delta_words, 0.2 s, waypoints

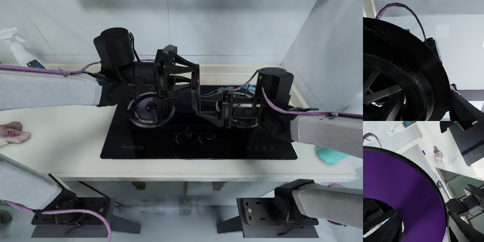R 56 340 308, -96 18 20, 6 87 -50, 43. L 29 252 332, 100 0 -5, 0 -100 0, 41. Camera 544, 0 80 60, 100 0 0

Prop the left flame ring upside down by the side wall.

R left 1 up 6 tipaway 2 tipleft 1 close 43 L down 2 away 1 tipaway 0 close 41
